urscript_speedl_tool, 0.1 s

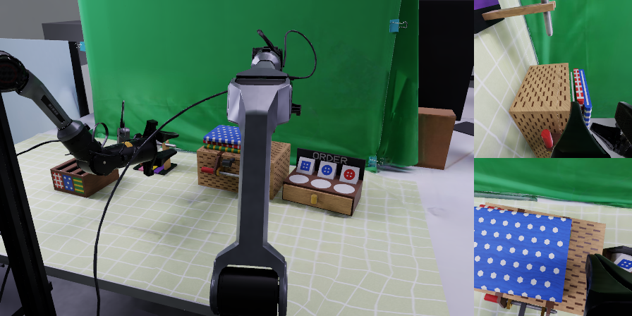R 93 314 945, 12 85 51, 97 1 -23, 0. L -172 355 931, 64 10 76, 16 -99 0, 41. Camera 490, 0 39 92, 100 0 0

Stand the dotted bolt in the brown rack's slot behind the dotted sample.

speedl(in_tool([0.000, 0.000, 0.000, 0.00, 0.00, 0.00]), a=5) # right
rq_move(255) # right
speedl(in_tool([-0.011, -0.006, 0.035, -0.13, 0.01, -0.16]), a=5) # left
rq_move(153) # left
